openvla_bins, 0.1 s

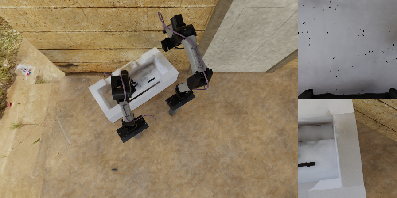R 131 -347 1003, -22 -8 97, 87 -48 15, 87. L -155 -40 1262, 3 34 94, 81 -55 17, 53. Camera 1585, 0 -32 -95

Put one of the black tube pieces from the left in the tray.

128 128 128 128 128 128 249 128 128 128 128 128 128 137
